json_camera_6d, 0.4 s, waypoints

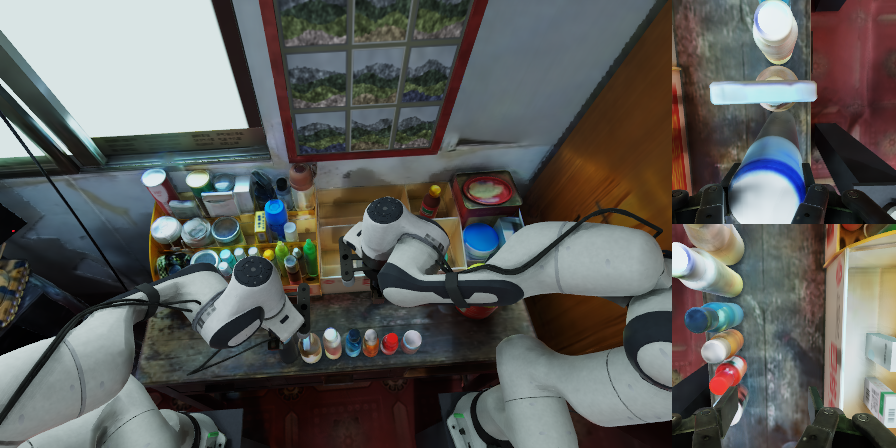R 103 170 1019, 2 55 83, -7 -83 55, 62. L -146 280 977, 1 57 82, 6 82 -57, 52. Camera 1179, -2 -55 -83
{"right": {"position": [0.103, 0.170, 1.019], "rotation": [-0.997, 0.068, -0.019, -0.068, -0.832, 0.551], "gripper": 0.062}, "left": {"position": [-0.146, 0.280, 0.977], "rotation": [0.998, -0.056, 0.022, 0.059, 0.822, -0.567], "gripper": 0.052}}

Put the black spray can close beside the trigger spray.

{"right": {"position": [0.103, 0.170, 1.019], "rotation": [-0.997, 0.069, -0.020, -0.068, -0.832, 0.551], "gripper": 0.062}, "left": {"position": [-0.149, 0.275, 0.969], "rotation": [0.998, -0.063, 0.017, 0.062, 0.825, -0.562], "gripper": 0.080}}
